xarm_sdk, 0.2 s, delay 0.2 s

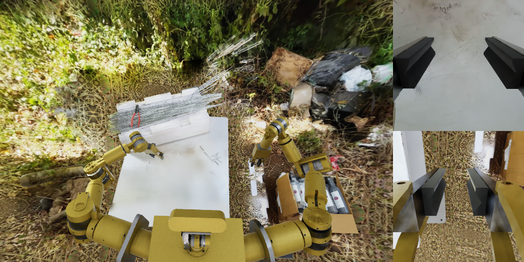R 447 -341 199, 0 0 -100, 1 -100 0, 25. L 539 297 77, 14 -16 -98, -24 -96 13, 57. Camera -131 -9 1462, 54 3 -84, 3 -100 -1
right.set_servo_cartesian([446.9, -340.7, 198.8, 179.8, 0.2, 0.4])
right.set_gripper_position(232)
left.set_servo_cartesian([538.7, 297.1, 76.8, 172.6, -10.3, -12.5])
left.set_gripper_position(531)

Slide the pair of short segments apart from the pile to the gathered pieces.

right.set_servo_cartesian([446.8, -340.5, 198.9, 179.8, 0.2, 0.3])
right.set_gripper_position(242)
left.set_servo_cartesian([573.7, 183.5, 92.0, 169.0, -26.5, -26.1])
left.set_gripper_position(542)
